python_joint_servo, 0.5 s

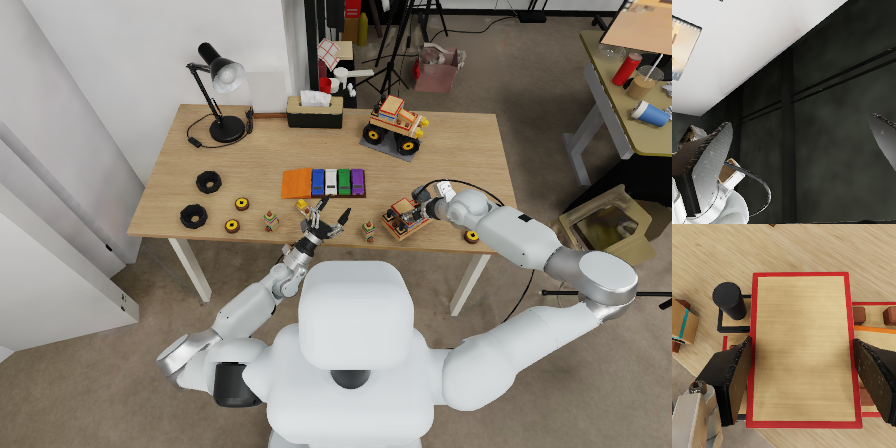R joints 51 29 -95 101 97 -34 -1, 585 -200 102, 49 35 -80, 59 -81 0, 63. L joints 46 -52 15 -100 -154 18 31, 530 25 226, 63 -59 50, 3 66 75, 84. Camera -171 20 1177, 55 2 -84, 2 -100 -1
right.servo_j([0.885, 0.502, -1.665, 1.755, 1.698, -0.594, -0.019])
right.gripper.move(0.063)
left.servo_j([0.801, -0.901, 0.264, -1.750, -2.684, 0.319, 0.547])
left.gripper.move(0.084)

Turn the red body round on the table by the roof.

right.servo_j([0.867, 0.655, -1.742, 1.346, 1.225, -0.284, -0.858])
right.gripper.move(0.051)
